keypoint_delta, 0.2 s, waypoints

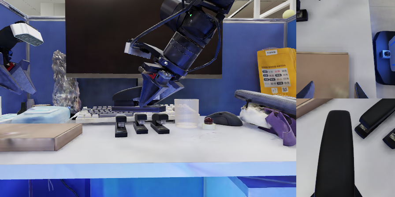R -1 23 402, -53 78 34, 53 0 85, 30. L -247 -1 389, 70 71 1, 3 -2 -100, 46. Camera 117, 0 4 100, 100 0 0

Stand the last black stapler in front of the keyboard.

R449487517534495563510496504 L500500500500500495500500504
